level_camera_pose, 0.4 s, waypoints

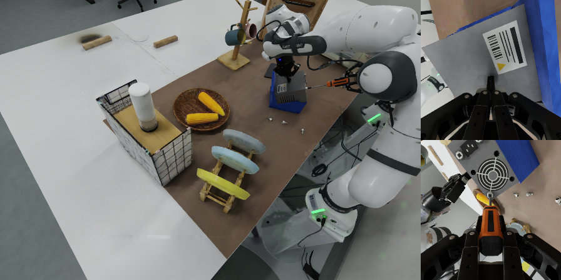R 615 525 685, -84 52 17, 29 69 -67, 25. L 452 611 794, 52 85 -12, -69 50 52, 0. Camera 743, 6 83 55, 100 -8 0
R654631421416552517529569433025 L613653448552585488431550552000

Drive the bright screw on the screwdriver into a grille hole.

R653632421416552517531571437000 L615654447553583485433552552000
